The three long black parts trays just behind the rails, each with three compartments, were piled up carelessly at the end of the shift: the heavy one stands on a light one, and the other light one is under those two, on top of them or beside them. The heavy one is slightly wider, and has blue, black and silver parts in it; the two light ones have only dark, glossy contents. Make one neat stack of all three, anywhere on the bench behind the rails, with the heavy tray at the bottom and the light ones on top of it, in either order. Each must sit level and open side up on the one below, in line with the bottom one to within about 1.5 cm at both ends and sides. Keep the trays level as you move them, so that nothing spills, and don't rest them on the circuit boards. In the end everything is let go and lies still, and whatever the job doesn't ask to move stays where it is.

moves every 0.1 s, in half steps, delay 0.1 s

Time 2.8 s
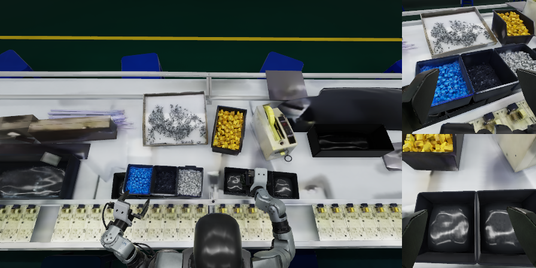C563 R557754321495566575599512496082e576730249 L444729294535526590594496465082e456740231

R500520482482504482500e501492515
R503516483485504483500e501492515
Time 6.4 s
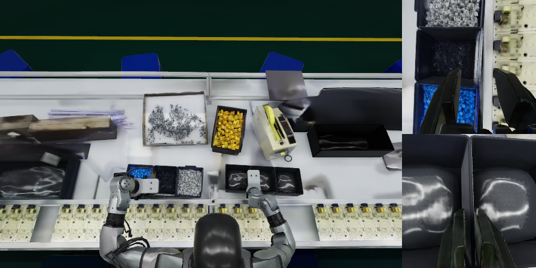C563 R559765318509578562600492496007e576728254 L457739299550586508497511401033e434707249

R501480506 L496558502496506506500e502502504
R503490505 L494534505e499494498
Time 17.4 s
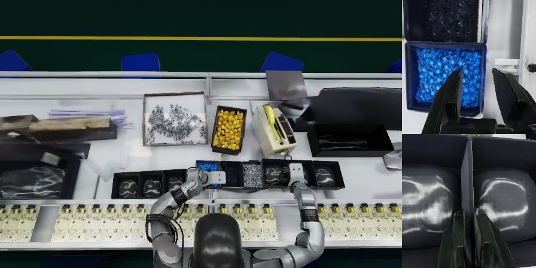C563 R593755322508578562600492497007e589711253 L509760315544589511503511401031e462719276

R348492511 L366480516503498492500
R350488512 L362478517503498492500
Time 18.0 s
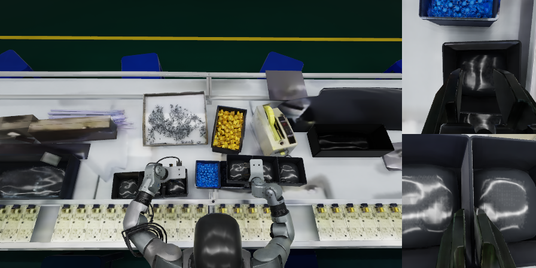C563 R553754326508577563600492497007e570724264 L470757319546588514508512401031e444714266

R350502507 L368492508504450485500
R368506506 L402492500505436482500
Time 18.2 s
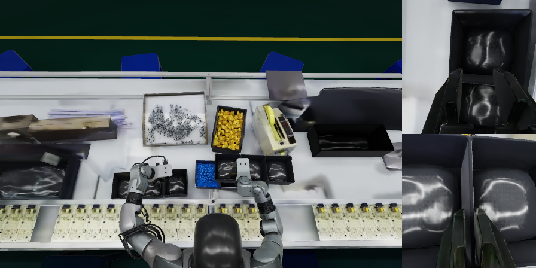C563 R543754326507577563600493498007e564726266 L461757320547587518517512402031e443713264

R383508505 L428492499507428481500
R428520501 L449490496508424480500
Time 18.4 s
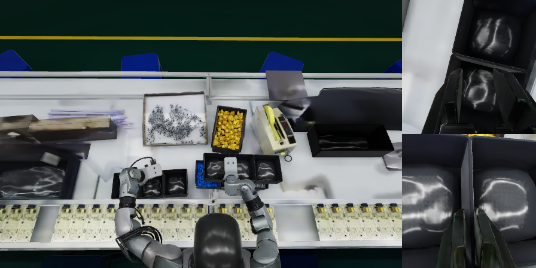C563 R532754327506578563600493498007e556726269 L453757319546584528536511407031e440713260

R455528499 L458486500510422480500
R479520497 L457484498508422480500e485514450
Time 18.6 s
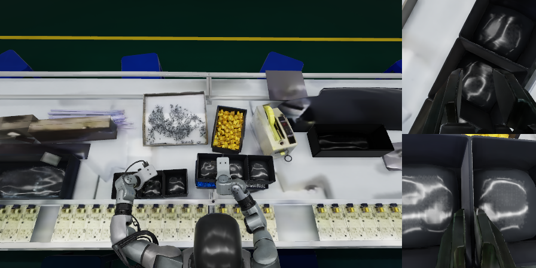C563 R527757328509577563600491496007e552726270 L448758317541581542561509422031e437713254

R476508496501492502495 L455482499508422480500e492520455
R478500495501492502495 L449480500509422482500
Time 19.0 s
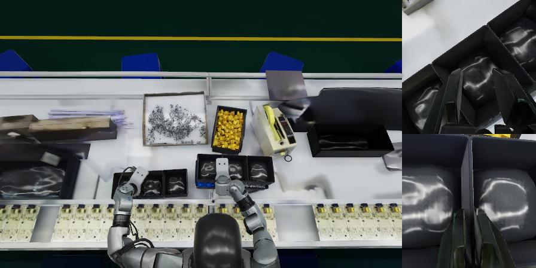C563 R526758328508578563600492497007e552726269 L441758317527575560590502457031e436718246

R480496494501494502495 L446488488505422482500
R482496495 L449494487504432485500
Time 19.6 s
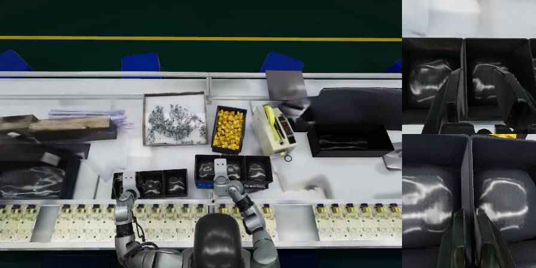C563 R524758327506578563600492499007e551727269 L434760315504572569599490504031e441727243

L483514493499494503500
L485506492
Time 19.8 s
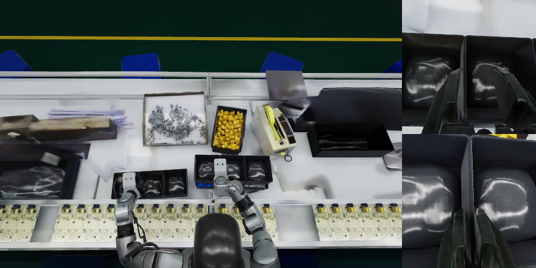C563 R524758327506577563600492499007e551727269 L433761316503571570599490506031e442728243

L487506491
L489506492
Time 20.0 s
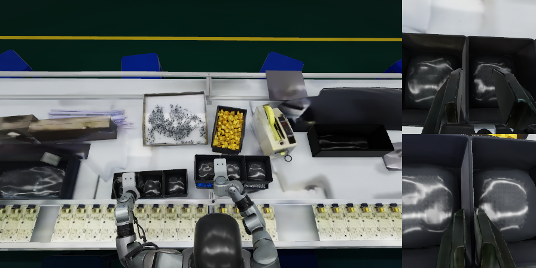C563 R524758327506577563600492499007e551727269 L433761315503571570599490506031e442728243

L489504492
L490502494
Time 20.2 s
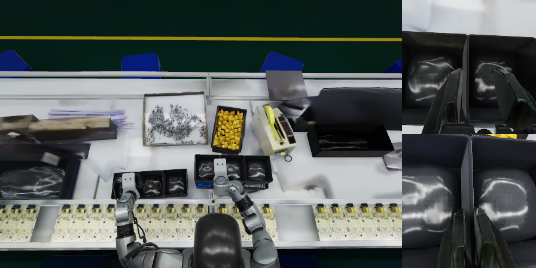C563 R524758327506577563600492499007e551727269 L433762315502572570599490507031e442728243

L493500495
L495498498
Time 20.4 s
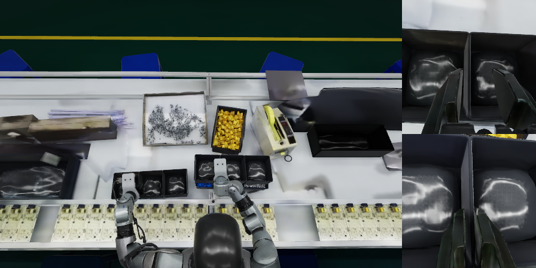C563 R524758327506577563600492499007e551727269 L432762314502572569599490507031e442728242

L496496502
hold
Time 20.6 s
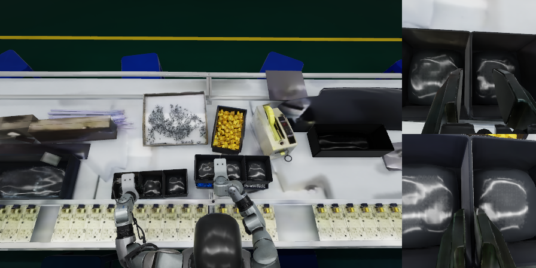C563 R524758327506577563600492499007e551727269 L432762314502572569599491507031e441727242

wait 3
R499510498
R499516498
R498524496
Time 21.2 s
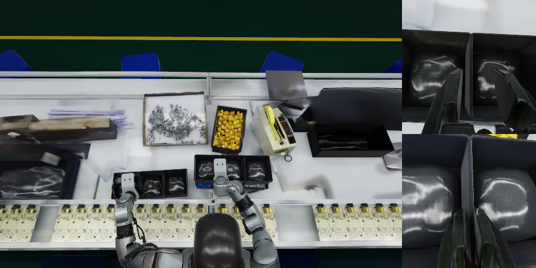C563 R523759327505577563600493500007e551727269 L432762315502572569599491507031e441727242

R503526496
R503518496499502498527 L496516506
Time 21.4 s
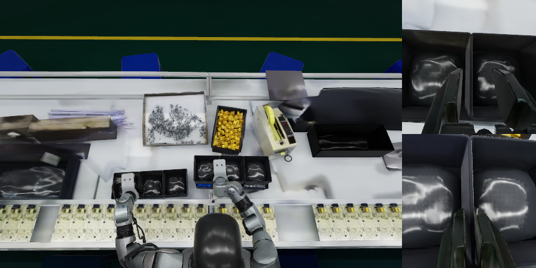C563 R523760327506577563600493500007e551727269 L432762315502572569599491507031e441727243

R504510498501502497527 L494532516
R503486496499500498519 L497552517
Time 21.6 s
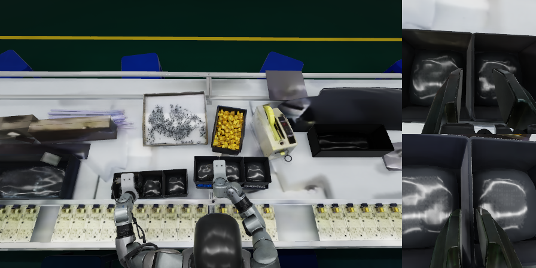C563 R524761327507577564600492499029e551727268 L431763316501572570599491508031e442728244

R502464495 L501564511
R498448492503490505500 L502562504
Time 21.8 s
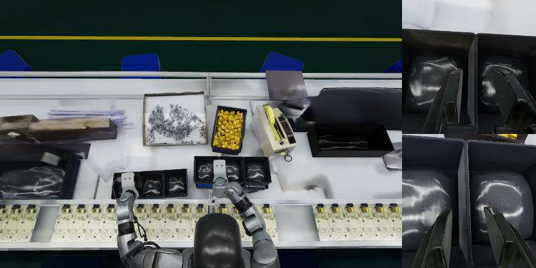C563 R524758327508576564600490499032e551727269 L430769317501572569599491508031e443729245

R497446490510482511500 L504554503
R518448478517470512500 L504534500501502502469
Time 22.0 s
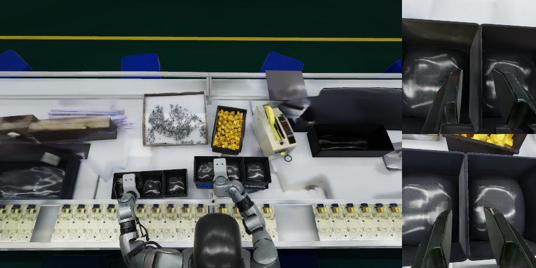C563 R524752327503574567600493504032e553727269 L430773317501572569599491509031e444730245

R540450468519466513500 L505516502501502502469
R574452447522462514500 L506490504500504500483
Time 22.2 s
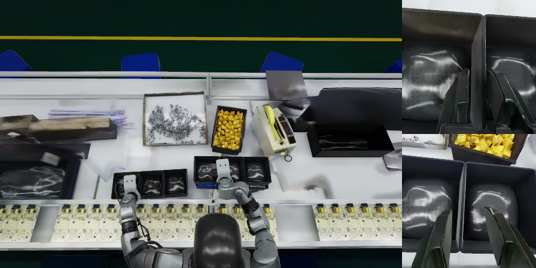C563 R529748325496570571599494511032e560727266 L430775317500572570599491508006e444730245

R595452430524460517500 L507478505500504500495
R612450420526458517500 L508448512499506498494
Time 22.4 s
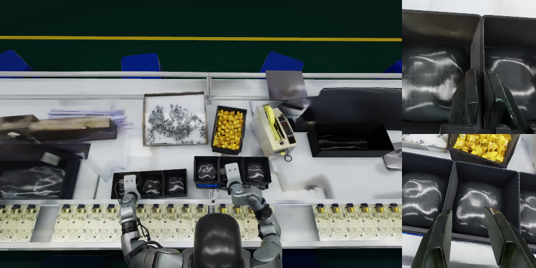C563 R538746319485566574598498522032e572727258 L430774317500573568599493508006e444730245

R609442421528458517500 L509420523504506498494
R615434429533460518500 L508404527505506497494
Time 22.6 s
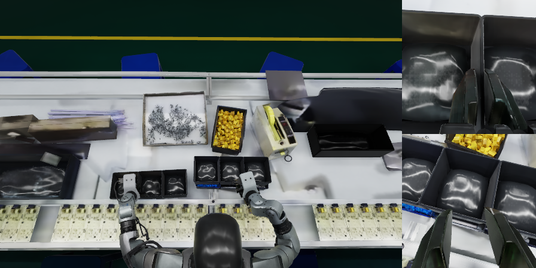C563 R548744310472562574594503534032e583723244 L429769318500574568600493507006e443728247

R620426436536462516500 L512406525505508496494
R628420443541462511500 L511424519503506496494
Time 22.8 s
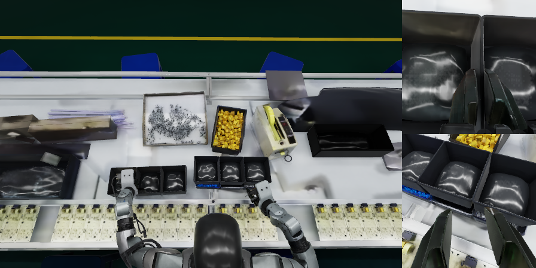C563 R558741303459554574590508544032e588718228 L429761320501573568600493506006e441724248

R635422444539464508500 L511442515503506496494
R618442450530474503500 L511468508
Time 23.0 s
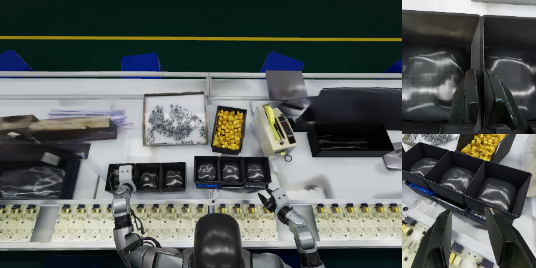C563 R566735299451545574585508552032e589715221 L430756321502573568600493505006e440723250

R596462456521482501500 L506482508
R558482472511492499500 L508488507
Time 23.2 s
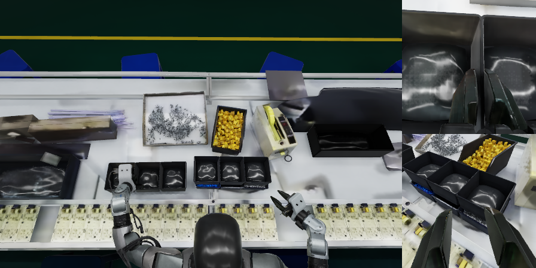C563 R576730295442535573579503561032e588714217 L430755321503574567600493504006e439722250

R534494484 L506488508
R517500490 L506490508
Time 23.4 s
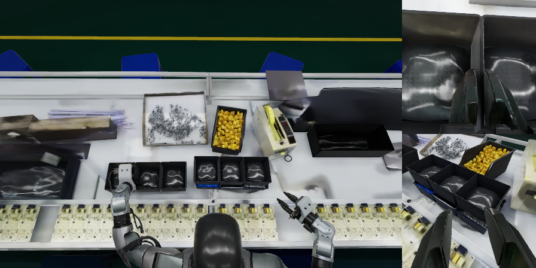C563 R578729294441533573578502562032e588714217 L430755321503574568600493504006e439721250

R516502492 L506490508
R516504492 L505490506
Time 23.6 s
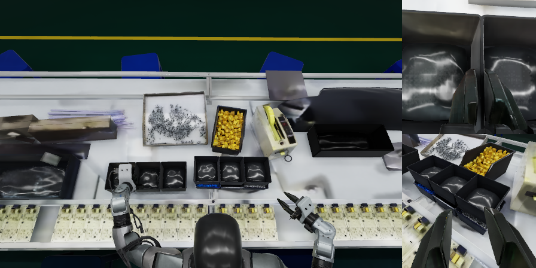C563 R578729294441533573578502563032e588714216 L430754321503573568600492504006e439721251

R516504492 L504492505
R511502495 L502494504
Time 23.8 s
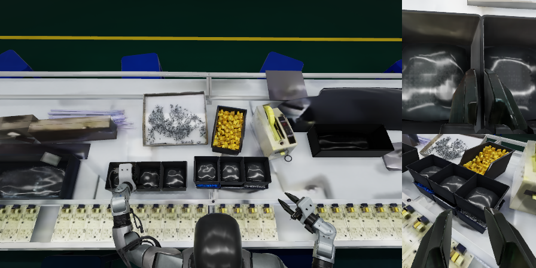C563 R580729293442534574579502562032e588713216 L431754321504573568600492503006e439721251

R505500497 L499496503
hold
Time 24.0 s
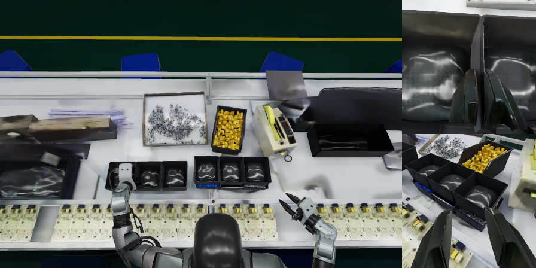C563 R580729293442534574579502561032e588713216 L431753322504572569600492503006e439721251

hold
hold
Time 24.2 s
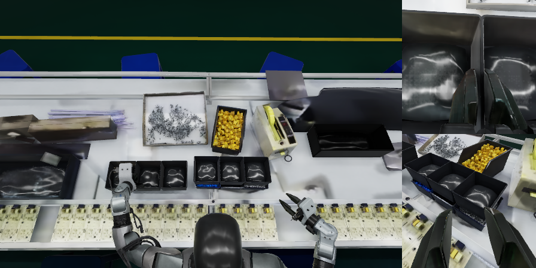C563 R580729293442534574579502561032e588713216 L431753322504572569600492503006e439721251

hold
L500478504
L502456508
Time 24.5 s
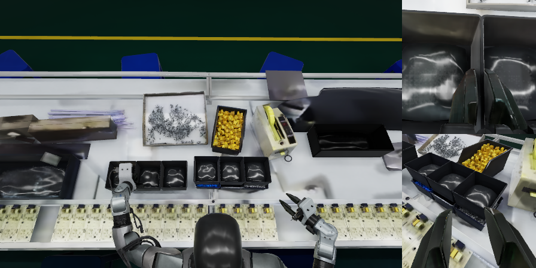C563 R580729293442535574579502561032e588713216 L431752322504572569600492503006e439720251

L508432512
L515424513
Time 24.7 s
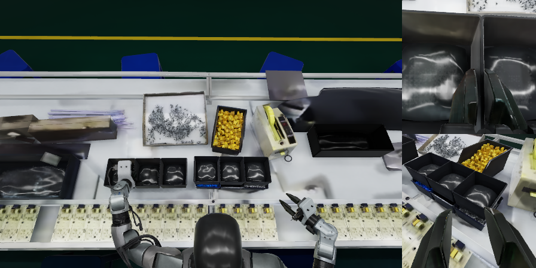C563 R580729293442535574579502561032e588713216 L431746324504571570600492503006e439718254

L549446514
L579478511493502499494
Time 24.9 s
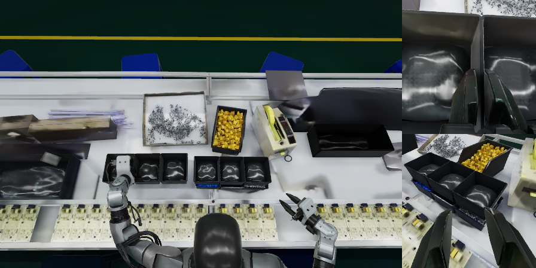C563 R580729293442535574579502561032e588713216 L433737327503570572600493503006e440716258

L618504510493504499494
L629500516
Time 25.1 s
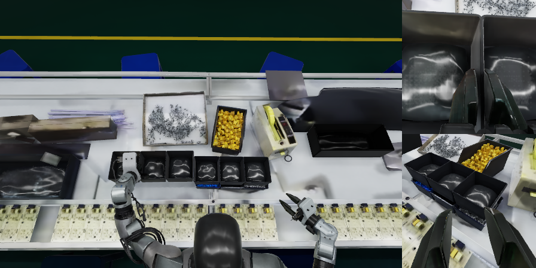C563 R580729293442535574579502561032e588713216 L440738328504571570600491503006e443718261

L646502517498506501494
L654500520497508499494
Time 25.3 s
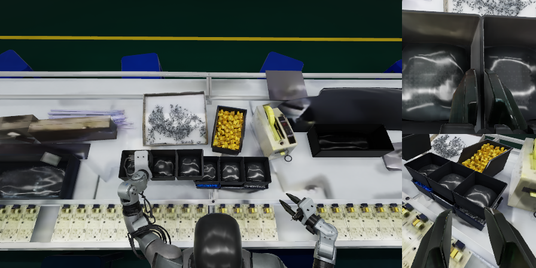C563 R580729293442535574579502561032e588713216 L455738330504572570600492503006e450722267

L653502518498506501494
L649504515497506504494e573516532
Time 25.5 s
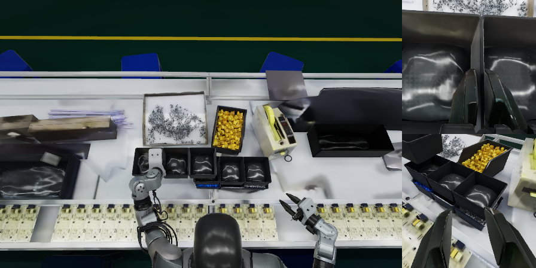C563 R580729293442535574579502561032e588713216 L468738332506572569600491501006e458724271

L648500509e566508522
L653498504
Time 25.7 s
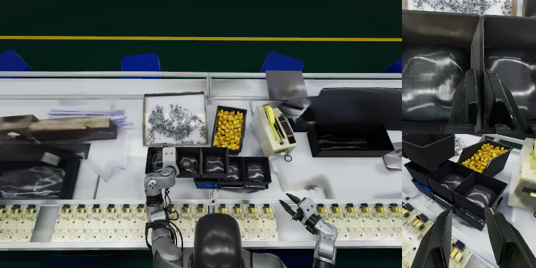C563 R580729293442535574579502561032e588713216 L477738333505572569600492502006e463726273

L666500496500506500495
L656498492
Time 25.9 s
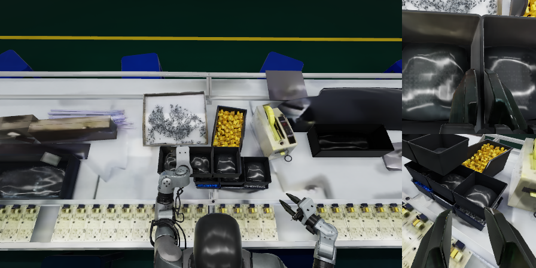C563 R580729293442535574579502561032e588713216 L495738333508573568600490499006e472726274

L645502493503500505494
L642506492503502505495
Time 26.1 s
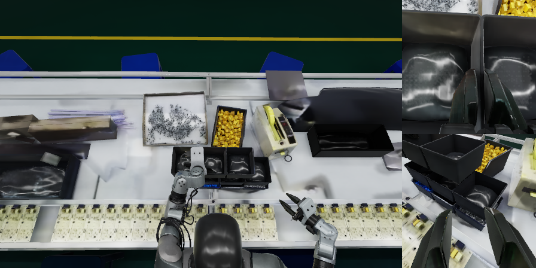C563 R580729293442535574579502561032e588713216 L507738332507573568599490500006e480726275

L612514493503502507494
L584520495503502507495
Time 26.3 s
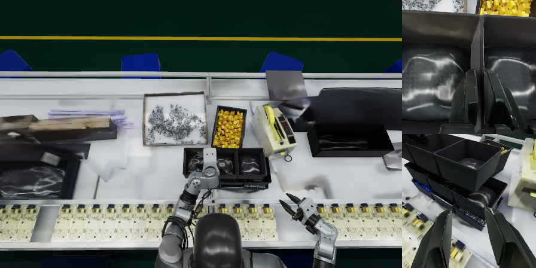C563 R580729293442535574579502561032e588713216 L516739332507573568600490500006e485725275

L549512496503502507495
L528500498504502505495
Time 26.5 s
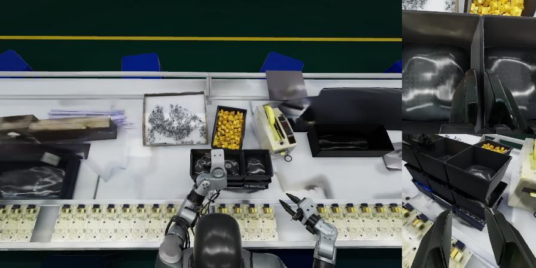C563 R580729293442535574579502561032e588713216 L521742332505573568600492502006e489725275

L521492497505506502495
L520492495505508502495
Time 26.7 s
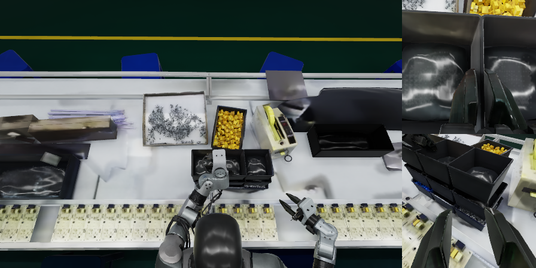C563 R580729293442535574579502561032e588713216 L521742332504573568600492503006e489724275

L519492493504508503495
L517492494504506503495
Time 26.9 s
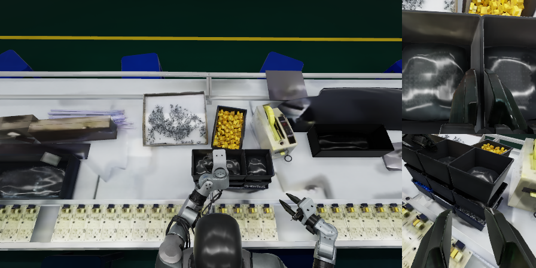C563 R580729293442535574579502561032e588713216 L522742332504573568600493502006e490724275

L513492496
L512494497
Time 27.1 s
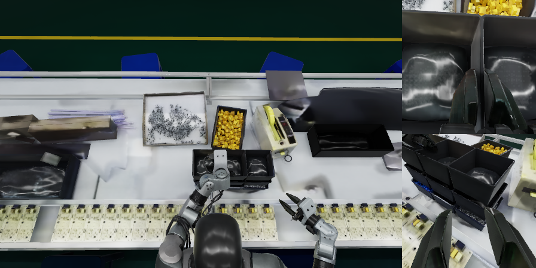C563 R580729293442535574579502561032e588713216 L523742332505573568600493501006e490724275

L506496499
L504498498
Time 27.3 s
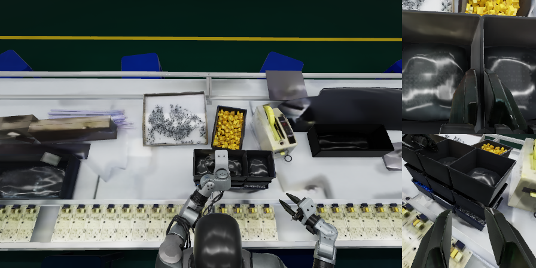C563 R580729293442535574579502561032e588713216 L523742331505572569600493500006e490724275

hold
hold
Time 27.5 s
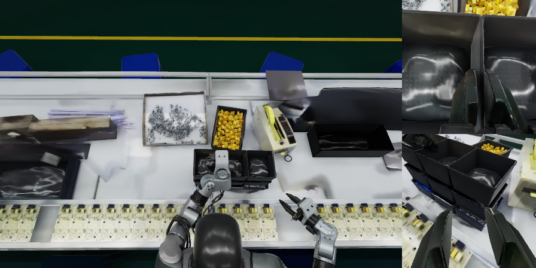C563 R580729293442535574579502561032e588713216 L524741331505572569600493500006e490724275

hold
hold
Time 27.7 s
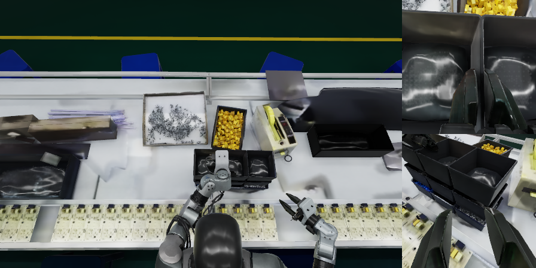C563 R580729293442535574579502561032e588713216 L524741331505572569600493499006e490724275

L499510503
L495520504500498500495
L495526504
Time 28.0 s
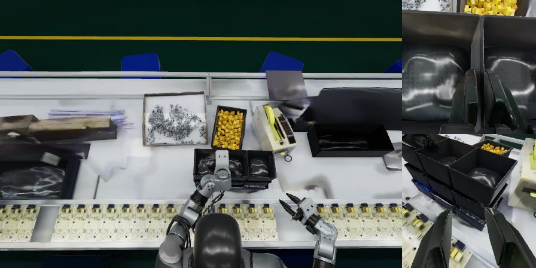C563 R580729293442535574579502561032e588713216 L524742332506572569600493499006e490724274

L493528503
L493518503500496500527
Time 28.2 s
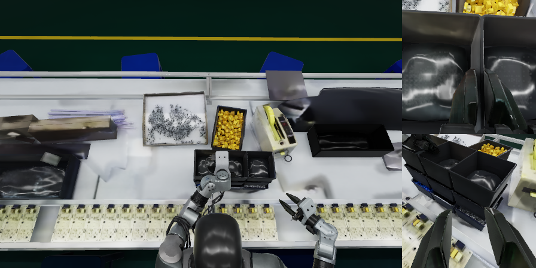C563 R580729293442535574579502561032e588713216 L524744332505572569600493499006e490725274

L496510502500498500527
L494510501498498501519
